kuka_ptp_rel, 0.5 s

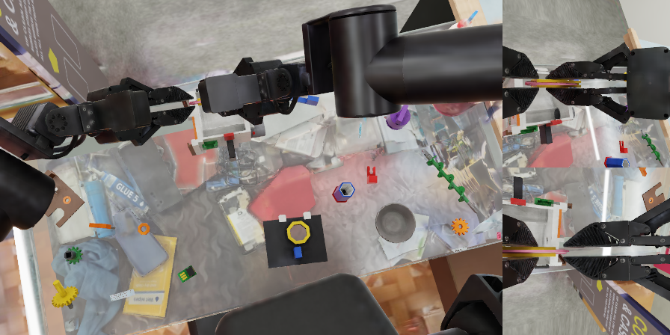R joints 45 -151 -44 -117 -85 21 7, 461 8 143, 30 48 -82, 95 -6 31, 12. L joints -68 63 -62 -122 34 31 -48, 455 68 172, 19 -71 -68, -94 6 -33, 10. Camera 167 23 961, 20 -5 -98, -24 -97 0

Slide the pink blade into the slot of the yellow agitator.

R: GRIP(0.0)
L: PTP_REL {A1 0.77, A2 1.98, A3 0.20, A4 1.21, A5 -0.34, A6 -2.98, A7 -1.21}
L: GRIP(11.1)
